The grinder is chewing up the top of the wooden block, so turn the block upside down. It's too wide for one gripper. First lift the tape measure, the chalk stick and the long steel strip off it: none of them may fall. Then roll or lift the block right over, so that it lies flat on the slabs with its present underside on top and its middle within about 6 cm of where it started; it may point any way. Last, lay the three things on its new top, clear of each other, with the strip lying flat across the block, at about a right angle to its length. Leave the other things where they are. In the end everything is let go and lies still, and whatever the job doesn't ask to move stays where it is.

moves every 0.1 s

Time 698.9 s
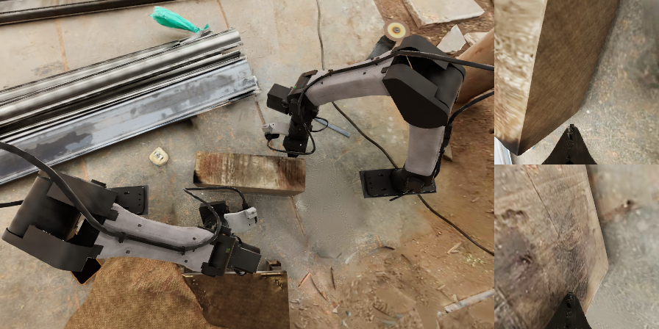C576 R547687299496586449530550582000 L493675263499582558523556421000

R508490459486499501500 L501497499502495491500
R507490461486499500500 L502497499501496492500
R507491458485499501500 L502497499501496492500
R506491457485499501500 L502497500502495491500
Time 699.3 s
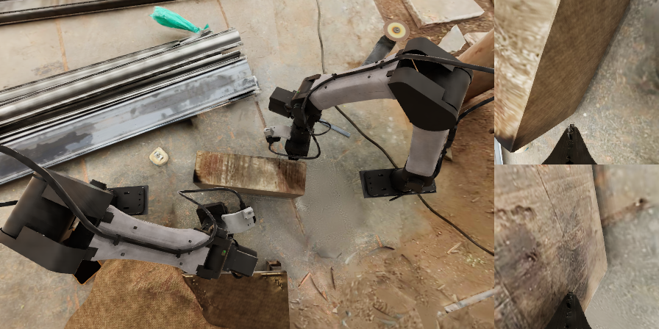C576 R547687296494586450526550583000 L493675262502581559529556422000

R505490460486500501500 L501498500502496493500
R505490459486500501500 L501498499501496492500
R503490458486500503500 L501498500501495491500
R503490462486500502500 L501498500501496492500
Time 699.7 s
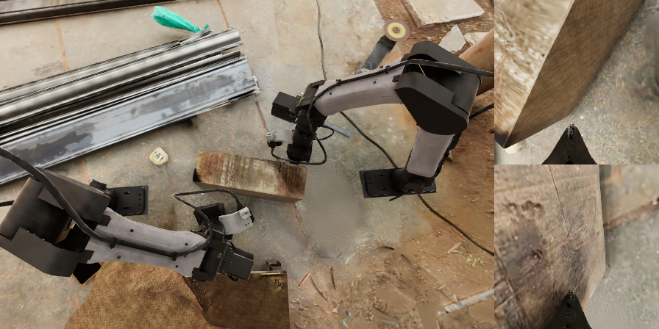C576 R548687293492586450523550583000 L493675262505580560536555425000

R502490461486500502500 L502497499501496491500
R500490461486500503500 L502498499501496491500
R500490463486500503500 L502498500501496492500
R499490461486500504500 L502498500501496491500
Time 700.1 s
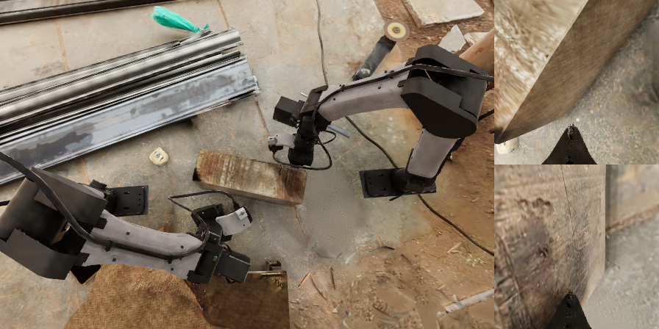C576 R548687290490586451521550584000 L493674262508579561542553426000

R498489461487500505500 L502498499501495490500
R498489463487500505500 L501498499501497492500
R496488462487499505500 L502498499501496491500
R495488463487499506500 L502498499501496490500
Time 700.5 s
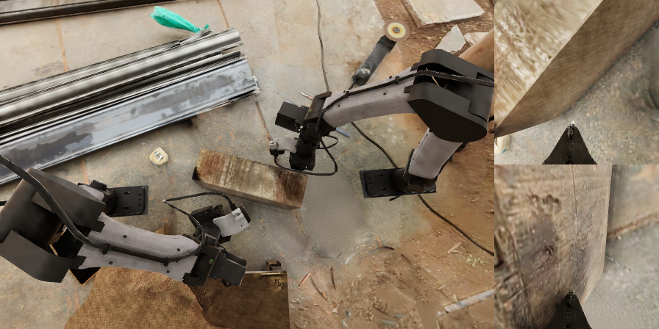C576 R548688287487586451519550584000 L493674261512577563548551429000

R495488465487499506500 L501498500500497492500
R493488464487498507500 L501499499500496491500
R492488464488497508500 L502499499500496490500
R492488465487497508500 L502499499500497492500
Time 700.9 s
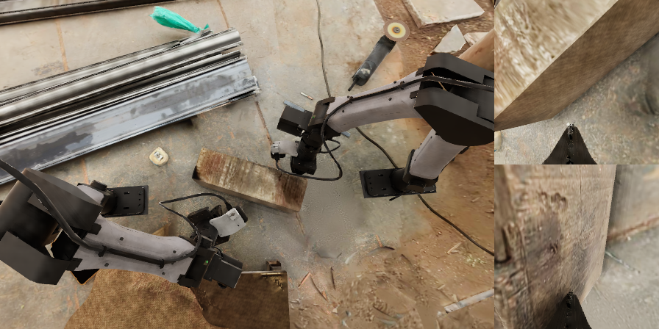C576 R549688284485587452517550585000 L492675261515576563554547430000

R490488464488496509500 L502500499500497491500
R489487464488496510500 L503499499500496490500
R489487467488496510500 L502499499500497492500
R487487466489496510500 L502499499500497491500
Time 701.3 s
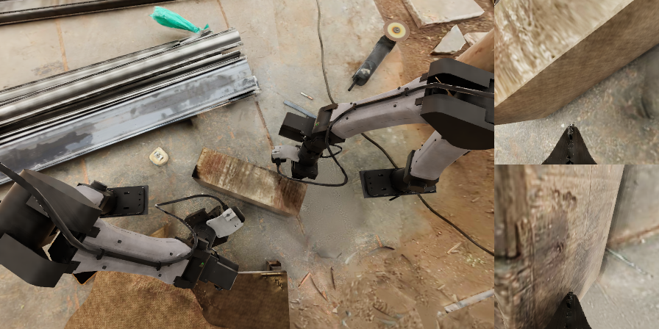C576 R549688282483587453514550586000 L492675261518575564559544432000

R486486466489496511500 L502499499500496490500
R486486468489496511500 L502499500500497492500
R484486467489495512500 L502499499500497491500
R483485467490495513500 L502499499499497490500
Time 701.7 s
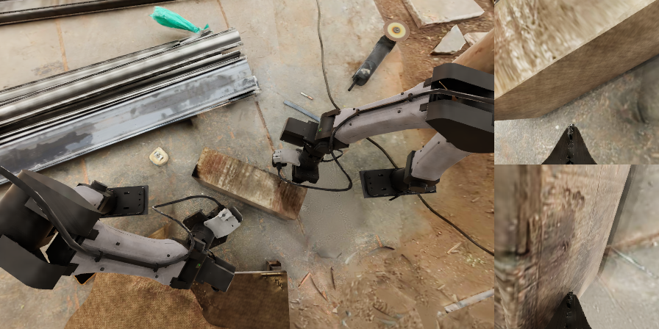C576 R549688279482587453512549586000 L492675260521574564563540433000

R483485469490495512500 L502499499500498492500
R481485468490495513500 L502499499499497491500
R479484470490495513500 L503499498499497489500
R481484472490495513500 L502499499500497492500
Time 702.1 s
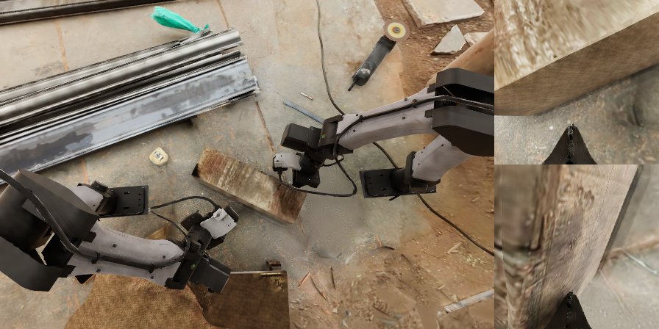C576 R548688276480587454509548587000 L491676260525573564568534435000

R479484470491494514500 L502499499499497491500
R477483469491494515500 L503499499499497490500
R477483471491494514500 L502499500499498492500
R476482471491494515500 L502499499499498491500
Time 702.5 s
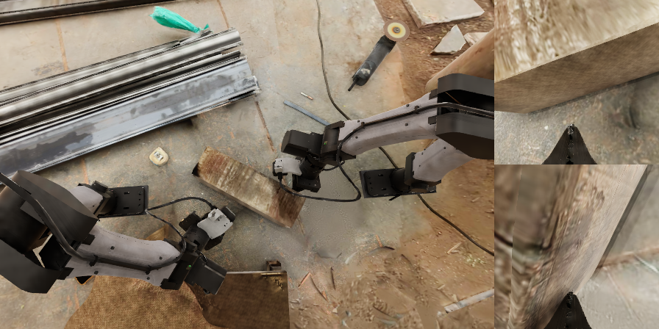C576 R548688273479587455506547588000 L490676260528572564571529436000

R474481471492494516500 L503499498499497490500
R474481473492495516500 L502499498499498492500
R472481472492494517500 L502499498499498491500
R471480472492494518500 L502499499499497490500
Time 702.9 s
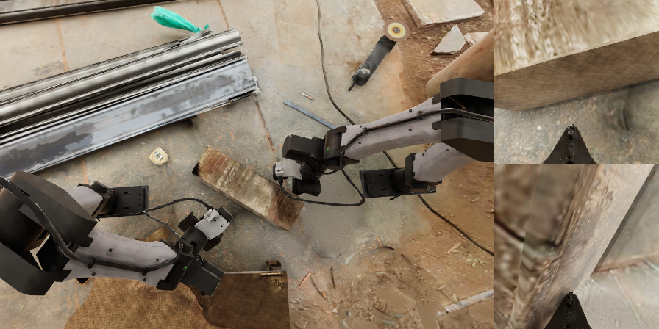C576 R548688271477587456504546589000 L490676259532570564574524437000

R471480474492494517500 L502499500499498492500
R469479474492494517500 L502498499499498492500
R468478474492494518500 L502498499499498492500
R467478475493494518500 L502498499499498492500
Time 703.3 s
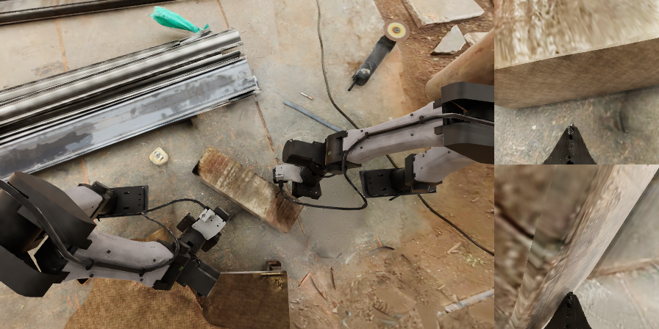C576 R548688269477587456502545589000 L490677259534569563576519438000

R466478473493494519500 L502499499498498492500
R465477473493494520500 L502499499498498491500
R464477474493494520500 L502498499498498491500
R465476476492494519500 L503498499499499493500
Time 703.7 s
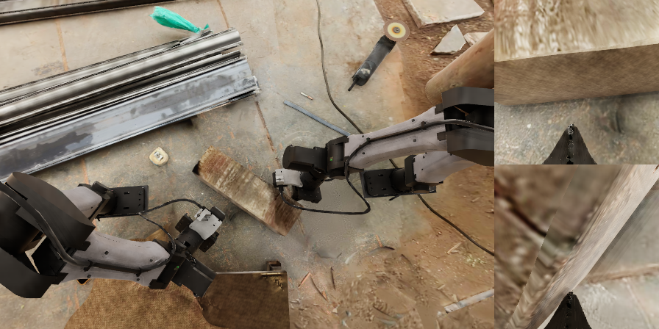C576 R547689267476587458499543590000 L489677259538568563578513439000

R465476478492495519500 L504497499500499495500
R465476480492495518500 L503497500500499497500
R466476480492495518500 L503497500
R466476480492495518500 L503497500
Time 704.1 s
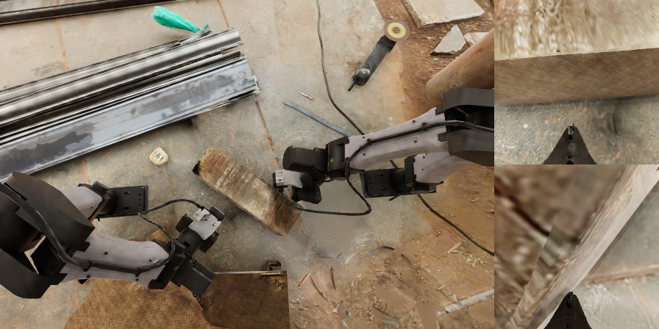C576 R547689266475587458500543590000 L489677258538568563579510440000

R466476480492495518500 L503497500
R466476480492495518500 L503497500
R466476481492495518500 L503497500
R466477481492495518500 L502498500
R466477481492494518500 L502498500
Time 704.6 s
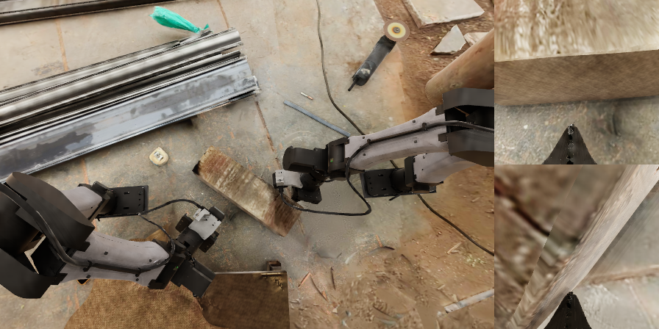C576 R547689266475587458500543590000 L489677259539567563579510440000

R466476481492494518500 L502498500
R466476481492495518500 L502498499
R466476481492495518500 L502499499
R466477481492495518500 L502499499
R466476481492494518500 L502499499
R466476481492494518500 L502499499
R466477481492495518500 L502499499
R466477481492495518500 L502499499
R466477481492495518500 L502499499
R466477481492495518500 L502499499
R466477481492495518500 L502499499
R466477481492494518500 L502499499
R466477481492494518500
R466477481492495518500
R466477481492495518500
R466477481492495518500
R474478488493495515500 L501501500501500499540
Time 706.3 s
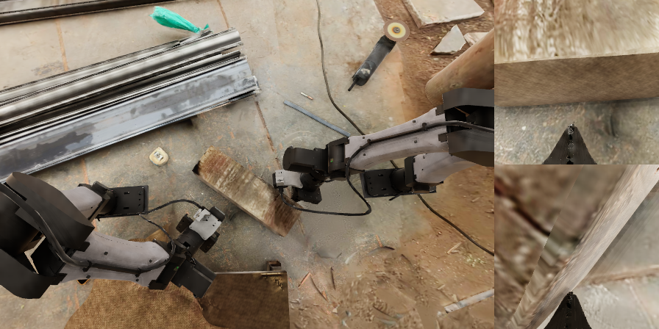C576 R547689266475587458500543590000 L490676258539567563580510440007

R483480496495496512500 L502501500501500499540
R494479505497498508500 L504502500501500498540
R505479515499499504500 L505504500501500498540
R513482521500500500500 L505505500502499498540
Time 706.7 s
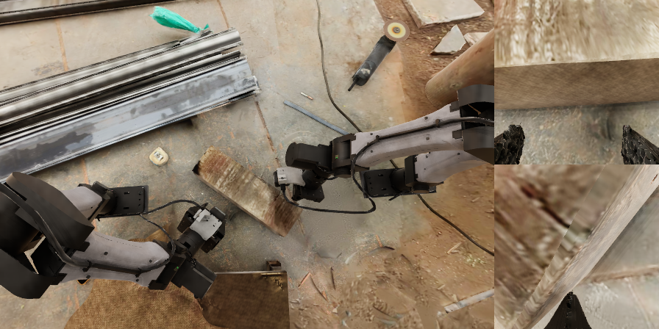C576 R547685268472586457497544590000 L491675258541566563580508440074

R511475518501499501500 L505506501502499499523
R508466509501496503500 L505508501503499499507
R501457503502494507500 L503510502
R487459502502491513500 L503511502503499500500
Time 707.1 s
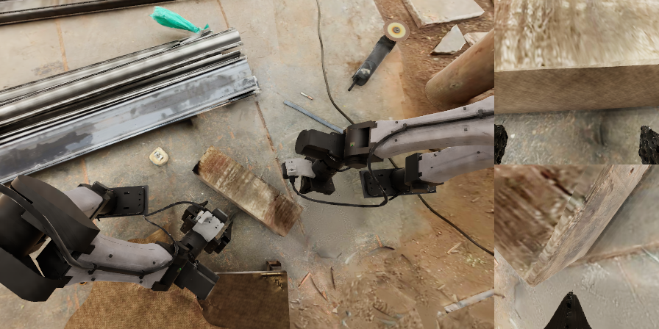C576 R551676271471586458494542591000 L493675258543564564580507441088

R474464502503489517500 L504511503503498499500
R462475502503487521500 L505511502503498498500
R456480502503486524500 L506511502503498498500
R450484502503486527500 L506511503503498498500
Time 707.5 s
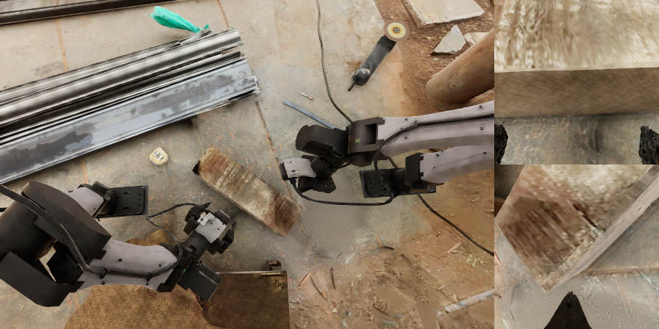C576 R547672271467584457481539590000 L495676257543562566581506441088

R443486503504485529500 L506511503503498498500
R439486503504485531500 L505511503503498498500
R436484504504485533500 L505512504504498498500
R435482503504485534500 L505512504504498498500
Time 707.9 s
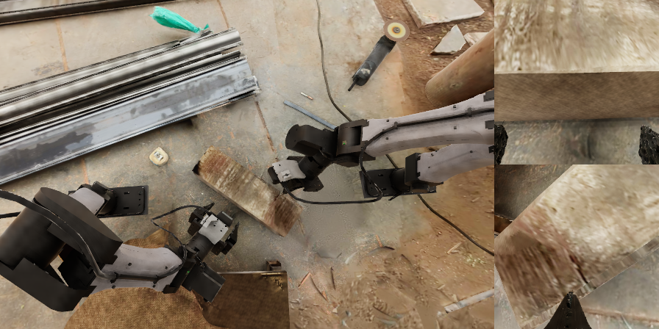C576 R535673271457577453460531586000 L498677257545558567581504442088

R435481503504485534500 L505512505504498498500
R447480504504489528500 L503510505503498499500
R450480504504489527500 L503510505502498499500
R453481504503490526500 L503510505502498500500
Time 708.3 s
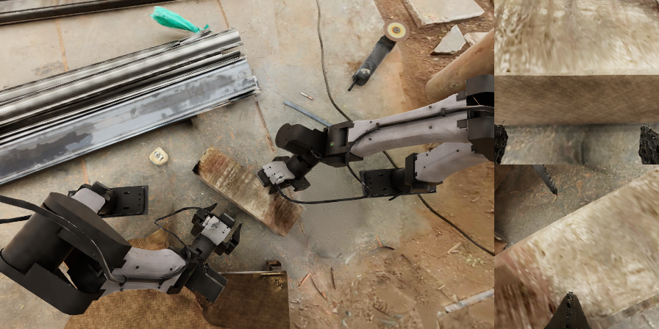C576 R525673270449569449446520582000 L499678257547556569582503442088

R453484505503490525500 L502511506503498500500
R461484505502493521500 L501511506503498501500
R465485504502494520500 L500511507503498501500
R467486504502495518500 L499510507502497501500
